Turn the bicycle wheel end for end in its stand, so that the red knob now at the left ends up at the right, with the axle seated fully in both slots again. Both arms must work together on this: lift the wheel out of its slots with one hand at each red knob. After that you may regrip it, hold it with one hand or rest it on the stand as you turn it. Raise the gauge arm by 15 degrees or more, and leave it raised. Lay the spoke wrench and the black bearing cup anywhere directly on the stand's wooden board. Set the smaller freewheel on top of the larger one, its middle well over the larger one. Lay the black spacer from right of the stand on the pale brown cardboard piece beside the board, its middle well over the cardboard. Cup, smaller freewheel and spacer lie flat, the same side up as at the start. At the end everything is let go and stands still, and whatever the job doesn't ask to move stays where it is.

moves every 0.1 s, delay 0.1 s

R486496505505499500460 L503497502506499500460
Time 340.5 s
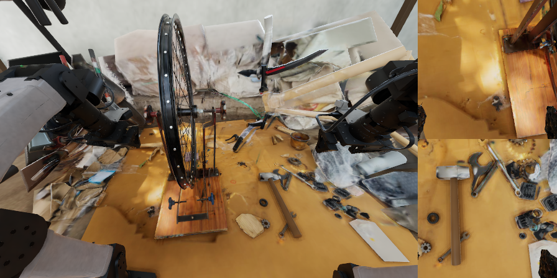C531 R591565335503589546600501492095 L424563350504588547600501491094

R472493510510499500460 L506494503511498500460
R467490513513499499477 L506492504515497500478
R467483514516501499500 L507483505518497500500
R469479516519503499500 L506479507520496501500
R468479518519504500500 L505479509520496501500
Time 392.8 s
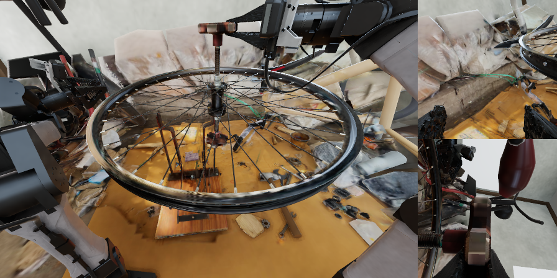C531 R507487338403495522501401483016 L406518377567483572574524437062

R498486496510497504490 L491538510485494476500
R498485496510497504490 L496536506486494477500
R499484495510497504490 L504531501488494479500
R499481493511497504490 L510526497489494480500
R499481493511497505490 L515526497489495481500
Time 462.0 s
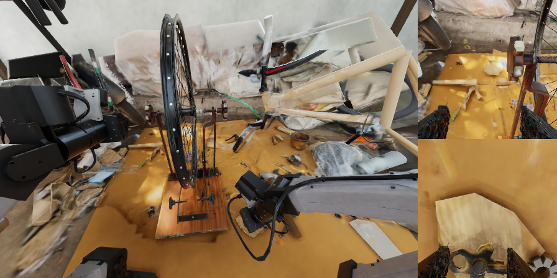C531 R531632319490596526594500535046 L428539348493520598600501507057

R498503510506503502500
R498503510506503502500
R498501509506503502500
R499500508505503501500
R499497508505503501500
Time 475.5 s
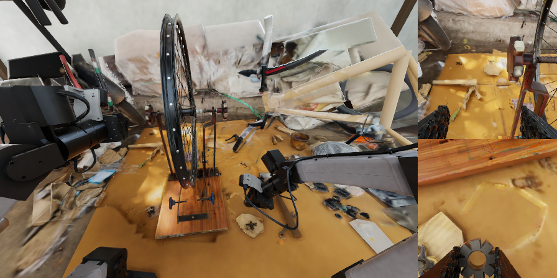C531 R530625335444582514526502597028 L428539348493520598600501507057

R468482546509510512500
R466481548508511513500
R460481553509511514500
R467481546509509512500
R468480547510510512500
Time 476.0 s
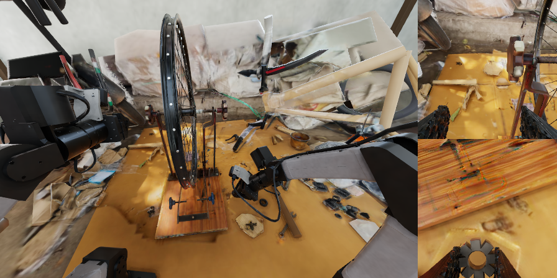C531 R519624346439576522536502593028 L428539348493520598600501507057

R466479550510511512500
R464480553510511512500
R461488543510509510500
R461493532509507508500
R465496524508505506500
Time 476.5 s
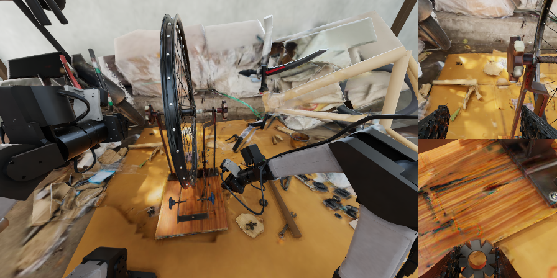C531 R509624355434570529544504590028 L428539348493520598600501507057

R470497523508505505500
R475495526509505505500
R479493526510505504500
R481493524510504504500
R482493523509503505500
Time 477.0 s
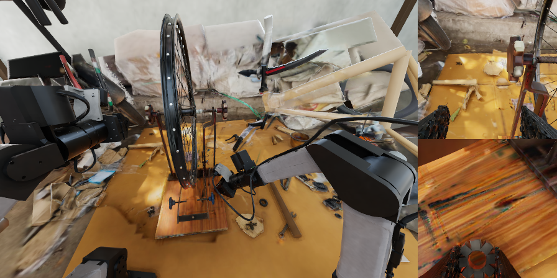C531 R501629355435570529545505589028 L428539348493520598600501507057

R484493523509503505500
R486494522508503505500
R488494521509503504500
R488493520508503504500
R489495519508503504500
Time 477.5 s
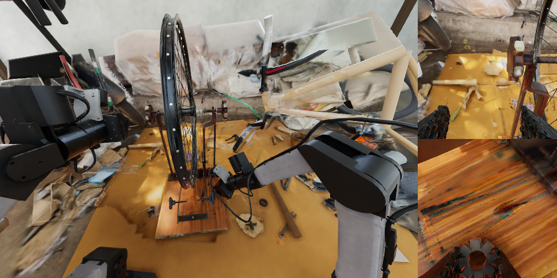C531 R499632356434569531545504589028 L428539348493520598600501507057

R490498518507502504500
R491498517507502503500
R492498515506502503500
R493498514505502502500
R494498513505502502500
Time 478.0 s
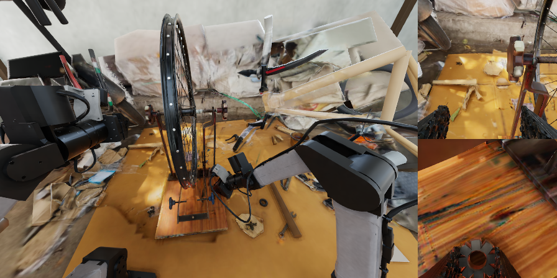C531 R498631357433567532545502589028 L428539348493520598600501507057

R494498513505502502500
R494498513505502502500
R494498513505502502500
R494498513505502502500
R494498513505502502500
R494498512504502502500
R496497509503502501500
R497497506
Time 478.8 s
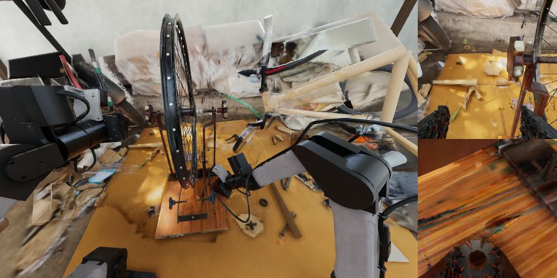C531 R497632359432565534546501589028 L428539348493520598600501507057

R498497505
R498497505
R498497504
R498497504
R498497504
R498497505
R498497504
R498497504
R498497504
R498497503
R498497503501501501527
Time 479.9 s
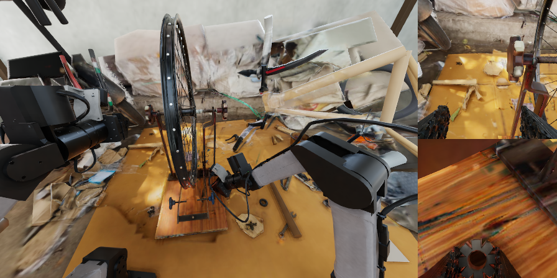C531 R497632359432565535546500589028 L428539348493520598600501507057

R498497503501501501527
R498496503501500501516
R498495503
R498495503
R498495503
R504486504
R510477504
R524462504
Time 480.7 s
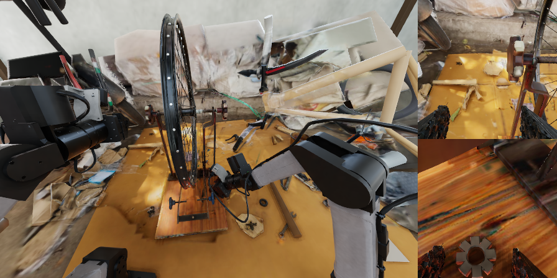C531 R497632360433565536547500588054 L428539348493520598600501507057

R538447503
R543431497502496499500
R540427486501491495500
R537446473498485491500
R539468463494482487500
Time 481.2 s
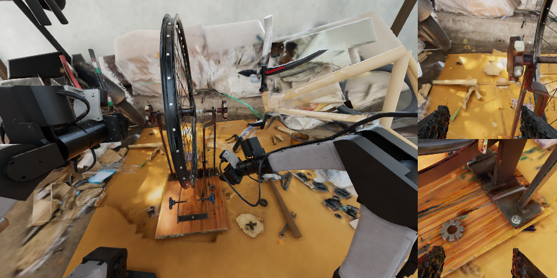C531 R510613363435566539548496587054 L428539348493520598600501507057

R538489461491484487500
R540500458490484486500
R541500457492483487500
R538495461495484489500
R539493463496483489500
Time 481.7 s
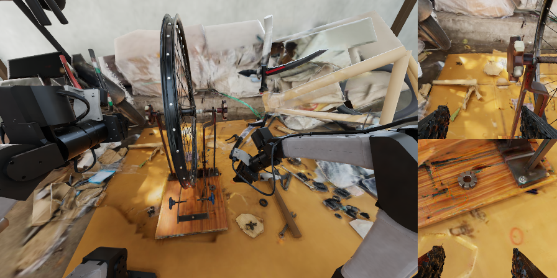C531 R525611355444579524534496594054 L428539348493520598600501507057

R539494464496483489500
R537495466496484489500
R540498465495484488500
R542500463495484487500
R540499465495485488500
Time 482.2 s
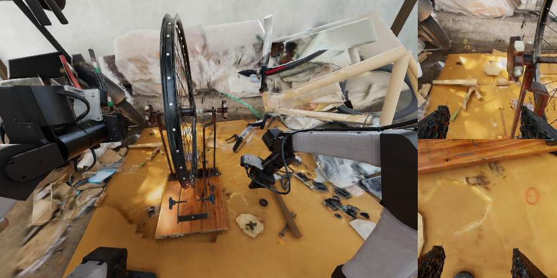C531 R538614348453587512518496598054 L428539348493520598600501507057

R533506469495487490500
R525510473496489492500
R520513475496491494500
R518516474494493495500
R514513476494495497500
